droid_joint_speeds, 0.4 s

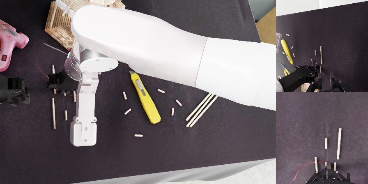R joints 79 -3 -109 -57 -16 -24 59, 436 76 9, 7 6 -100, 0 100 6, 3. L joints -87 61 110 -93 37 -50 -16, 386 176 89, 0 -57 -82, 0 82 -57, 18. Camera 159 184 709, 34 -35 -87, -13 -94 32

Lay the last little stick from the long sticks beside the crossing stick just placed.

[0.03, 0.04, 0.01, -0.06, 0.00, 0.00, 0.02, 0.74, 0.00, 0.00, 0.00, 0.00, 0.00, 0.00, 0.00, 0.74]
